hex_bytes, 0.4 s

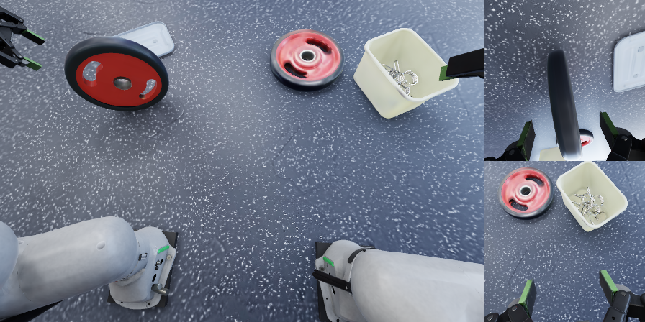R 376 303 256, 5 86 51, 100 -1 -8, 87. L -560 427 461, 37 92 11, -23 -2 97, 88. Camera 717, -3 94 33, 100 3 0

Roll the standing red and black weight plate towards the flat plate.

80080080080080080000A8077FD8218067D3778000
